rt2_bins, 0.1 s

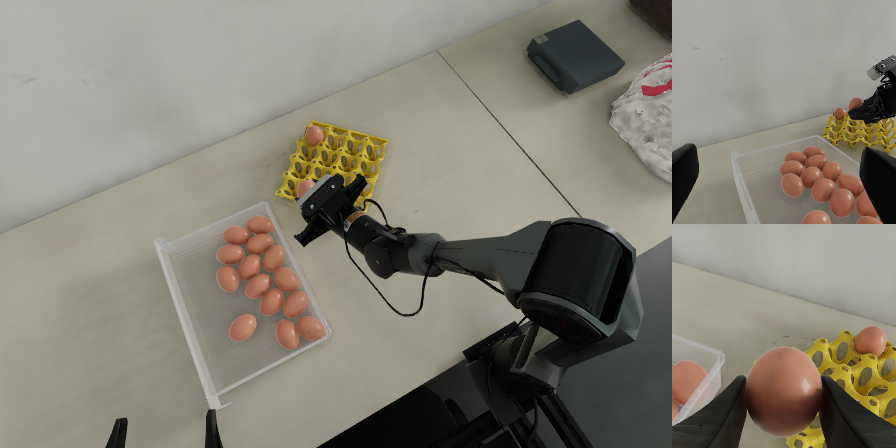R 428 -110 138, 87 22 -44, 30 -95 12, 42. L 167 205 247, 92 -39 -1, -39 -91 -11, 99. Camera 117 -13 755, 35 -17 -92, -46 -89 -1

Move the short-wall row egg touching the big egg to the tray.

0 137 119 126 131 126 118 163 128 128 128 128 128 128 0
